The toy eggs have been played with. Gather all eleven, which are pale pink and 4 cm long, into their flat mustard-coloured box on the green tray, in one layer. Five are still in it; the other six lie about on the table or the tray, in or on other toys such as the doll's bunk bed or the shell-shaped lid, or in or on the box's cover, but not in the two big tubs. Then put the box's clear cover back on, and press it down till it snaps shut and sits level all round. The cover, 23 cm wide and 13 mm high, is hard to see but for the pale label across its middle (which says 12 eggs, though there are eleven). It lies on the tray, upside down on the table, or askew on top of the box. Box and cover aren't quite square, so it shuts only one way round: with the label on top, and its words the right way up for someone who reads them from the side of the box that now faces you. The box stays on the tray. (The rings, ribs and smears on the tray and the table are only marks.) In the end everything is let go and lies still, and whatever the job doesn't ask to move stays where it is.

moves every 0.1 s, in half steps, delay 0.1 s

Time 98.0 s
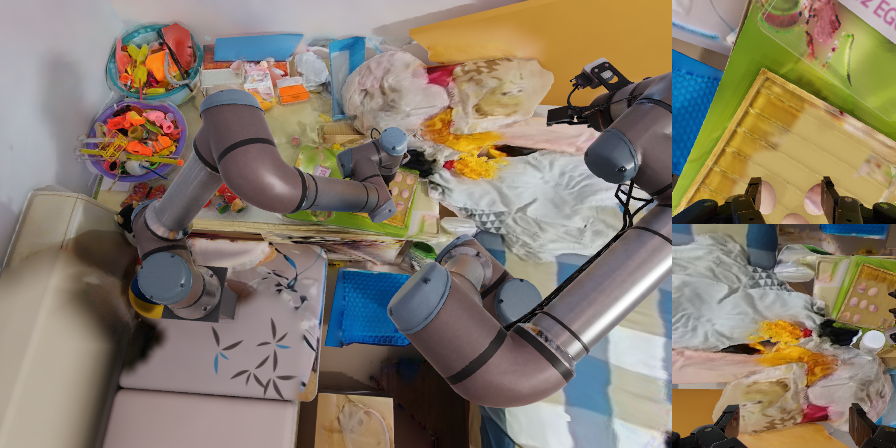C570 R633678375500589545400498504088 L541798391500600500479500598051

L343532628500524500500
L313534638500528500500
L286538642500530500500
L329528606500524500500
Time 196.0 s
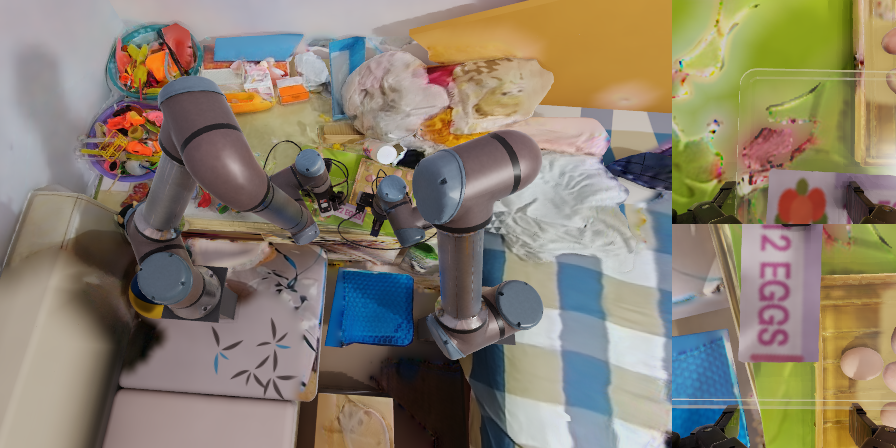C570 R543812365499600507532494594088 L499807379515599502595486472087

R488500499 L498498494
R490502499 L500500494
R490502499 L500500494
R490502499 L500502494
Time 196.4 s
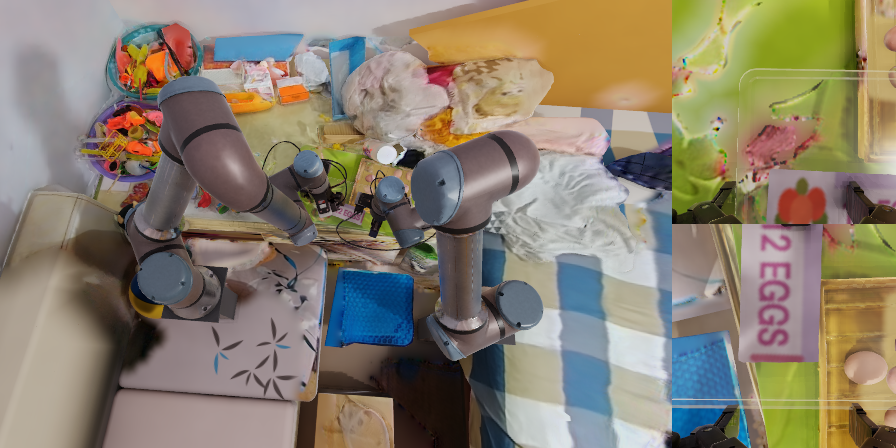C570 R543812365500600507532494594088 L498807379515599502595486472087

R490502499 L500502494
R490502499 L500504494
R490502499 L500504494
R492500501 L502502496
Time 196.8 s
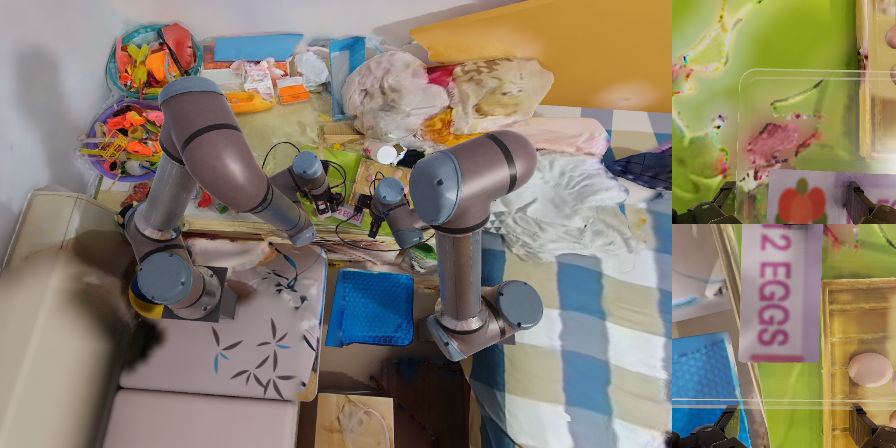C570 R542813364500600507532494594088 L498808378515599502595486472087

R492500501 L502504496
R494502502 L504504498
R494502502 L504506498
R494504502 L504506498
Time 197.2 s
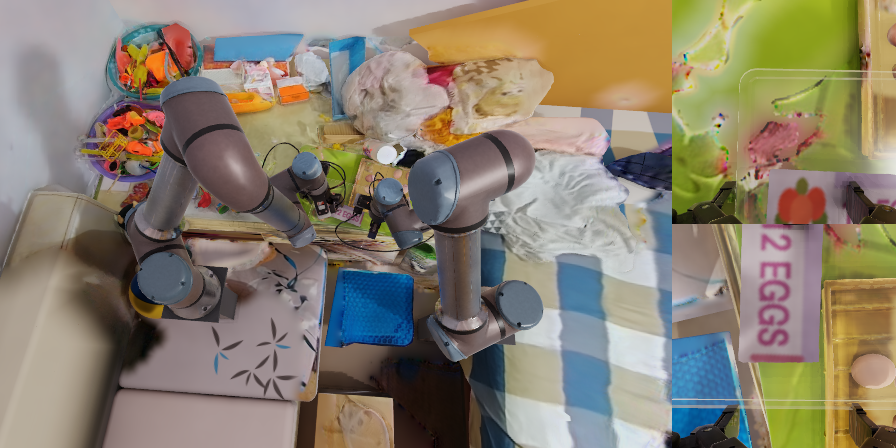C570 R542814364500600507532494594088 L497808378515599502595486472087

R494502502 L504504498
R494500502 L504502498
R494498502 L504500498
R494498502 L504498498
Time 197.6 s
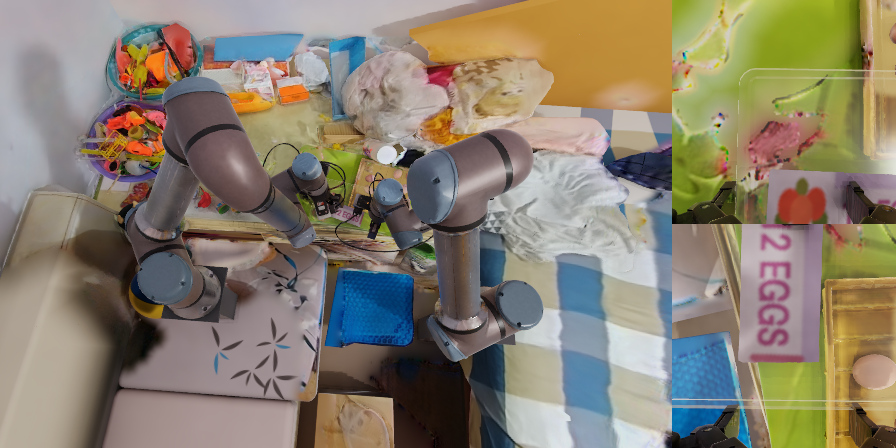C570 R542814364500600507532494594088 L497809378515599502595486472087

R494496502 L504498498
R494496502 L504498498
R494496502 L504498498
R494496502 L504498498
R494496494 L501498490
R491496489 L501498484
R491496485 L501498480
R489496481 L500496478
R489496481 L498496478
R489496481 L498494478
